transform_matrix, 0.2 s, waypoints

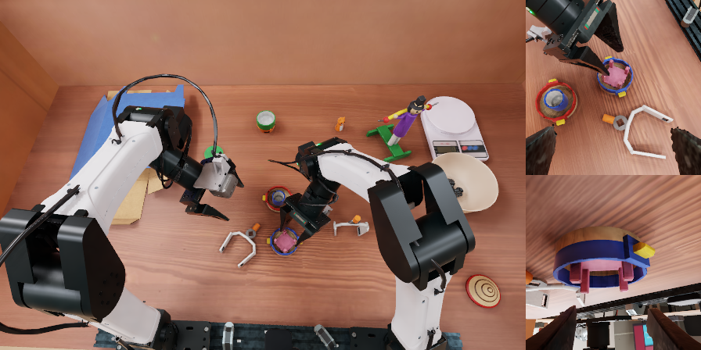R 229 -26 59, -52 43 -74, -69 -72 6, 49. L 268 106 185, -23 -68 -70, -94 33 0, 78. Camera 49 6 752, 44 5 -90, 3 -100 -4
right matrix: 0.504 -0.691 -0.518 0.229 -0.542 -0.720 0.433 -0.026 -0.672 0.063 -0.738 0.059; gripper: 0.049
left matrix: -0.231 -0.944 -0.234 0.268 -0.658 0.329 -0.678 0.106 0.717 -0.002 -0.697 0.185; gripper: 0.078

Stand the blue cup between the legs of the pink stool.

right matrix: 0.685 -0.639 -0.349 0.295 -0.495 -0.761 0.420 -0.007 -0.534 -0.115 -0.837 0.087; gripper: 0.048
left matrix: -0.232 -0.944 -0.234 0.268 -0.657 0.329 -0.678 0.106 0.717 -0.003 -0.697 0.186
